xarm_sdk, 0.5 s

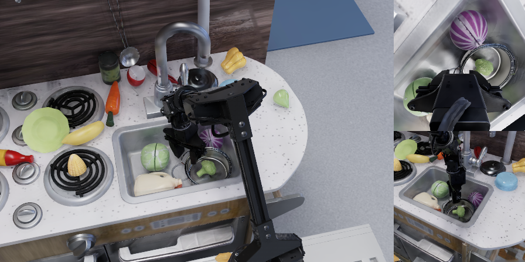R 333 63 -20, -11 -10 -99, -69 -71 15, 31. Camera -253 166 862, 58 -12 -80, -21 -98 0
arm.set_servo_cartesian([332.8, 62.9, -20.5, 171.3, 0.7, -44.0])
arm.set_gripper_position(531)

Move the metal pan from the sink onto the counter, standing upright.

arm.set_servo_cartesian([329.4, 61.2, -31.3, 170.9, 1.2, -44.0])
arm.set_gripper_position(523)
